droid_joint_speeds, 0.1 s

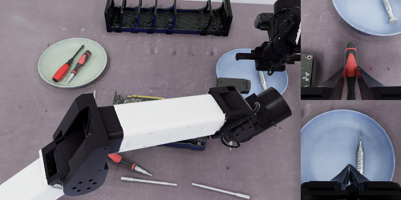R joints 2 122 97 -40 0 -1, 506 -275 66, 40 3 -91, 7 -100 -1, 0. L joints -63 150 134 -46 -30 -54, 354 -194 40, 62 -13 -78, -5 -99 12, 19. Camera -38 -41 621, 59 7 -81, 11 -99 0

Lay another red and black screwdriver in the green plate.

[0.00, 0.00, 0.00, 0.00, 0.00, 0.00, 1.00, 0.15, -0.55, -0.67, 0.25, 0.07, 0.21, 1.00]
